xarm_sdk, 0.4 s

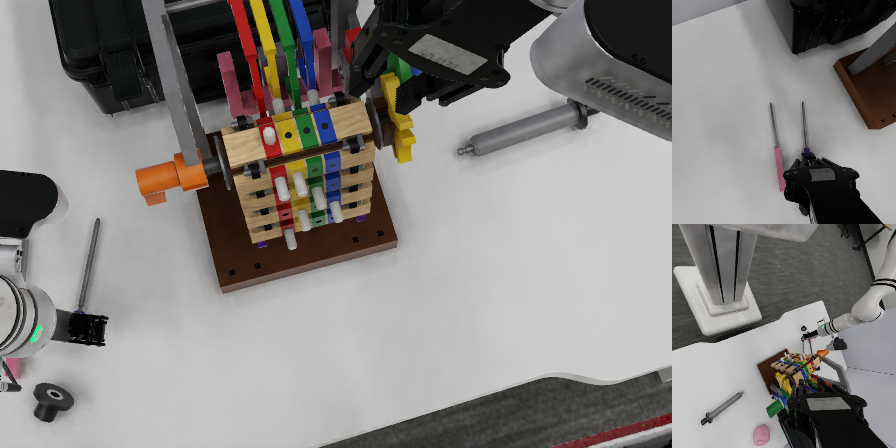R 361 -37 326, 11 49 -86, 33 80 50, 30. L 355 248 13, 16 -6 -99, -36 -93 0, 9. Camera 110 69 822, 32 -9 -94, -27 -96 0
right.set_servo_cartesian([361.4, -36.5, 325.5, 149.9, -4.2, 160.1])
right.set_gripper_position(413)
left.set_servo_cartesian([355.0, 248.1, 12.6, 179.8, -9.8, -20.8])
left.set_gripper_position(130)

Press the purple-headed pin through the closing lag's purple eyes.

right.set_servo_cartesian([360.5, -38.8, 324.4, 149.0, -3.6, 161.7])
right.set_gripper_position(403)
left.set_servo_cartesian([354.3, 248.9, 24.6, 179.8, -9.8, -20.8])
left.set_gripper_position(0)
